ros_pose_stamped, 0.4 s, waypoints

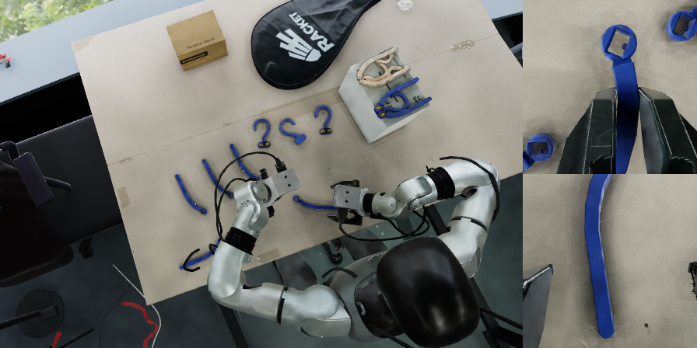R 192 -12 49, 33 55 -77, 87 -50 1, 69. L 267 107 38, 1 -44 -90, -100 -3 0, 10. Camera 172 190 942, 17 -7 -98, -36 -93 0
right_pose: {position: {x: 0.1923, y: -0.0125, z: 0.0490}, orientation: {x: -0.812, y: -0.474, z: -0.297, w: 0.166}}
right_gripper: {position: 0.0693}
left_pose: {position: {x: 0.2674, y: 0.1074, z: 0.0379}, orientation: {x: 0.701, y: -0.677, z: 0.160, w: 0.157}}
left_gripper: {position: 0.0104}

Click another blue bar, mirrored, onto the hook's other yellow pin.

right_pose: {position: {x: 0.2139, y: 0.0421, z: 0.0535}, orientation: {x: -0.855, y: -0.327, z: -0.379, w: 0.139}}
right_gripper: {position: 0.0248}
left_pose: {position: {x: 0.2676, y: 0.1076, z: 0.0379}, orientation: {x: 0.702, y: -0.677, z: 0.160, w: 0.157}}
left_gripper: {position: 0.0000}
